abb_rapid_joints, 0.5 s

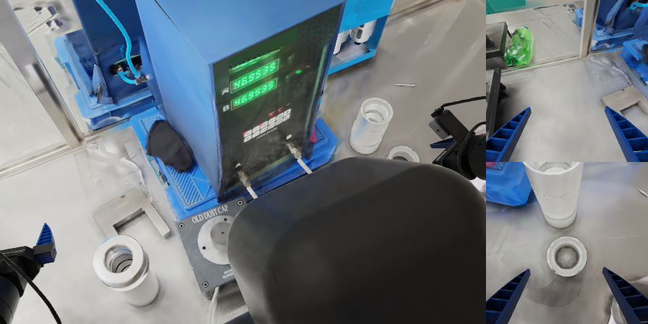R joints 23 -40 -38 -108 107 -73 50, 270 -487 70, 55 15 -82, 26 -97 0, 101. L joints -8 14 32 -126 -138 -82 -63, 444 321 171, 80 -21 -57, -25 -97 0, 102. Camera 15 81 955, 43 -22 -88, -45 -89 0
T_ROB_R: MoveAbsJ [23.3,-40.0,-38.4,-107.7,107.3,-72.6,50.1], vmax, fine, tool0;
T_ROB_R: g_MoveTo 101.4;
T_ROB_L: MoveAbsJ [-7.6,14.2,32.2,-125.8,-138.1,-82.3,-63.2], vmax, fine, tool0;
T_ROB_L: g_MoveTo 102.1;

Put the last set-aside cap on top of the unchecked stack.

T_ROB_R: MoveAbsJ [21.2,-40.2,-34.3,-104.7,109.3,-69.0,49.7], vmax, fine, tool0;
T_ROB_R: g_MoveTo 102.2;
T_ROB_L: g_MoveTo 102.2;
